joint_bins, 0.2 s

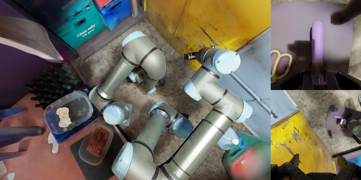R joints 61 -124 121 -110 -76 -41, 398 -194 649, 43 5 -90, -26 96 -7, 87. L joints 52 -34 133 -190 -90 -134, 386 70 67, 0 -1 -100, -99 -11 0, 25. Camera 86 10 1391, 10 10 -99, 17 -98 -9

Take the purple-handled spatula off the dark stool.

134 132 130 123 125 128 254 128 121 131 132 128 128 1
